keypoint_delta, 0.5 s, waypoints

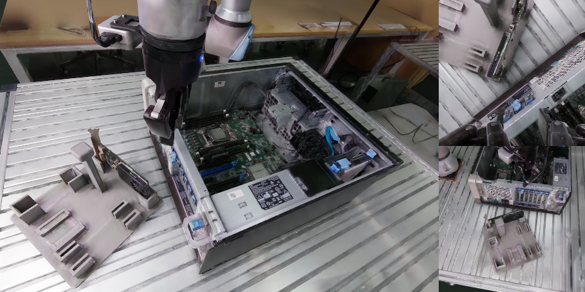R -40 286 278, -2 100 0, 22 1 98, 39. Camera 495, 11 74 66, 99 -15 0

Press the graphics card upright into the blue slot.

R419501507478499516516500489
